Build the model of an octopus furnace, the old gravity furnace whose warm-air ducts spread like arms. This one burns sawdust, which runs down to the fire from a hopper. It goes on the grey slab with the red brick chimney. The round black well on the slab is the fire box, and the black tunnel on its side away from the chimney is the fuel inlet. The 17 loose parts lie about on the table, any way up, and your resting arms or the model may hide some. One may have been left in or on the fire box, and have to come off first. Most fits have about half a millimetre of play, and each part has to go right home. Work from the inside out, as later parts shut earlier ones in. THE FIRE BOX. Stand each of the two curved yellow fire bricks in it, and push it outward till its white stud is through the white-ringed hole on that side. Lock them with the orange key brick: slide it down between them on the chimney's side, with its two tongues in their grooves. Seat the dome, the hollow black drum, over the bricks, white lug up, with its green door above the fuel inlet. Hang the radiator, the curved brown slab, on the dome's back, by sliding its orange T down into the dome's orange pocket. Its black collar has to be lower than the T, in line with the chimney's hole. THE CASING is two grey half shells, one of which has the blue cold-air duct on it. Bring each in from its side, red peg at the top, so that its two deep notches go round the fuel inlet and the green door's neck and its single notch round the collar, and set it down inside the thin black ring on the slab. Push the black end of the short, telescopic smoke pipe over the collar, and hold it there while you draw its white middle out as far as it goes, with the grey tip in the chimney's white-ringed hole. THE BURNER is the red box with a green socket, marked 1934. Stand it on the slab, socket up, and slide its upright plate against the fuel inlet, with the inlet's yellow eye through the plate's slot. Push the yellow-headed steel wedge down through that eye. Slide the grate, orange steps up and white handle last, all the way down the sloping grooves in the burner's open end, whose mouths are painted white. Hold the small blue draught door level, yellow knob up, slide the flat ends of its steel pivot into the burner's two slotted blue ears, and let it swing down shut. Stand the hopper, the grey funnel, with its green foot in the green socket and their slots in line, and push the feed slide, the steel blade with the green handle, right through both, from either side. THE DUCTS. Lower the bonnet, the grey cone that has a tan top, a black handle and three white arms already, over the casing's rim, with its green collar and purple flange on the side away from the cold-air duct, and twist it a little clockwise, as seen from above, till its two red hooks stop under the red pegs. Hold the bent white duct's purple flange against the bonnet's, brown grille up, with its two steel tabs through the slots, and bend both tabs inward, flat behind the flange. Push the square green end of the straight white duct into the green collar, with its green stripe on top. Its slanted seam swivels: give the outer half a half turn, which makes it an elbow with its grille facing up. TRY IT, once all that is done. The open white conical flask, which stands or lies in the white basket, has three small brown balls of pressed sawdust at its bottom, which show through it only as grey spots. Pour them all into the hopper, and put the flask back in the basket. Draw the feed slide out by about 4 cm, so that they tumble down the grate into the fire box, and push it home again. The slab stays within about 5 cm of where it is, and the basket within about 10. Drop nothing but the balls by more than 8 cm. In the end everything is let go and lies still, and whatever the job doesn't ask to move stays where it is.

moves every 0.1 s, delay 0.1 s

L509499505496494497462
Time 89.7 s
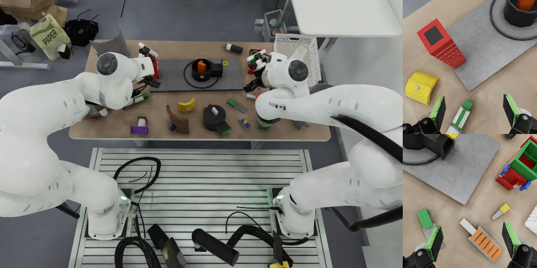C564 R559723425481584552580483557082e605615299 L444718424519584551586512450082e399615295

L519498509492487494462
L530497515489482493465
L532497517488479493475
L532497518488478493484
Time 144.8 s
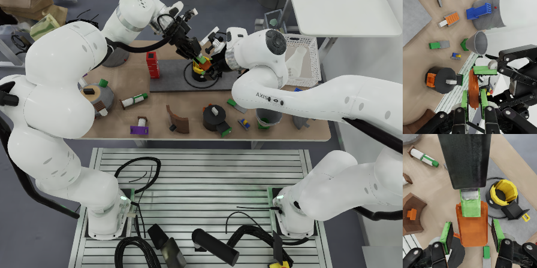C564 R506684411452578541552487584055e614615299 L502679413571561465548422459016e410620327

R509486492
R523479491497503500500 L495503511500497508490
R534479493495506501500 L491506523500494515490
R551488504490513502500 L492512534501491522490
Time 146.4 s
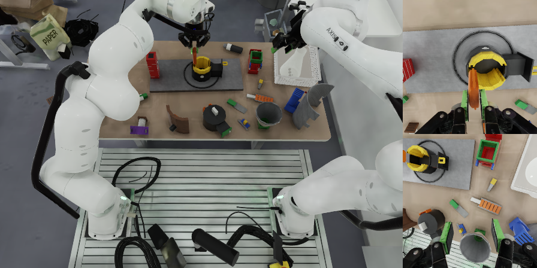C564 R575678427471593523594524523055e619616295 L493708454500600500600500504016e430641353

hold
L500498499
hold
hold
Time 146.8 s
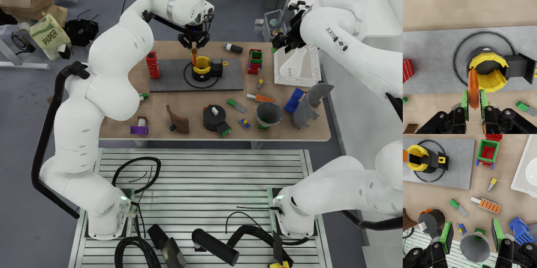C564 R575678427472593523595523522055e619616295 L493709454500600500600500504016e430641353

hold
hold
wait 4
L499502501500501499490
L499505501
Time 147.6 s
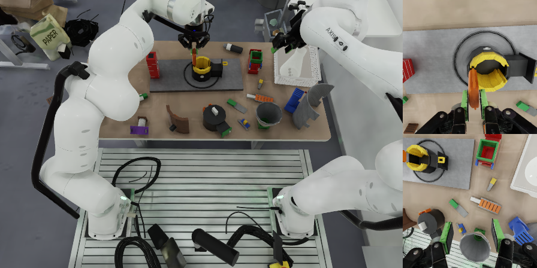C564 R575678427472593523595523522055e619616295 L493709453500600500600500504016e430640352

L499505500
L501502499
L501502499
L501505500
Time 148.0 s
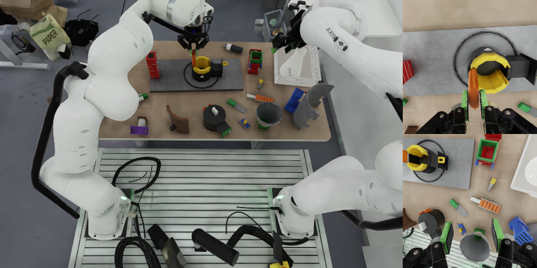C564 R575678427472593523595523522055e619616295 L492710453500600500600500504016e430640352

L501509500
L501508501
L501508501
L500508501
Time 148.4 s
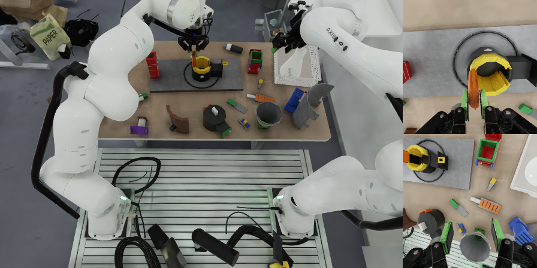C564 R575678427472593523595523522055e619616295 L492713453500600500600500504016e430640352

L500508501
L500508500
L500508500
L500506501
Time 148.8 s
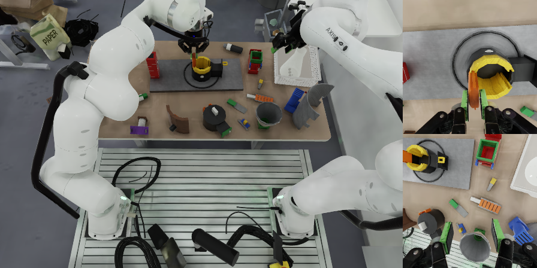C564 R575678427472593523595523522055e619616295 L492716453500600500600500504016e430640352

L500505501
L500506501
L500508501
L500509501
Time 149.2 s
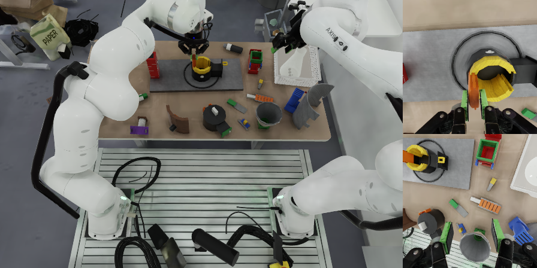C564 R575678427472593523595523522055e619616295 L492718453500600500600500504016e430640352

L500508501
L500508501
L500508501
L500508501
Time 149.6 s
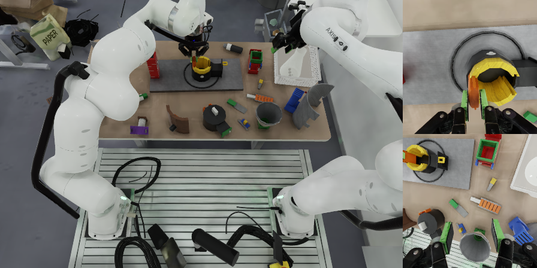C564 R575678427472593523595523522055e619616295 L492722453500600500600500504016e430641353

L500508500
L500506501
L500506501
L500506501
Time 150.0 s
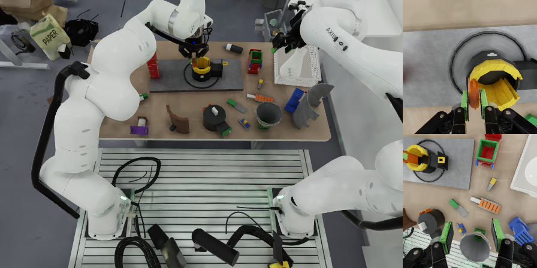C564 R575678427472593523595523522055e619616295 L492724453500600500600500504016e430641353

L500509501
L500509501
L500508501
L500507501
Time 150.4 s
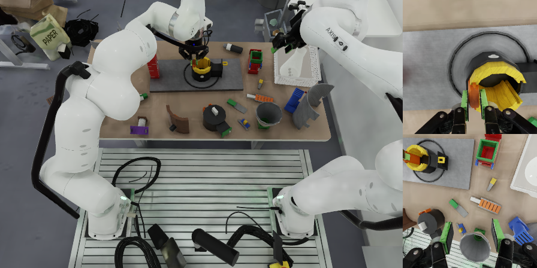C564 R575678427472593523595523522055e619616295 L492727453500600500600500504016e430641353

L500508501
L500509501
L500509501
L500506500
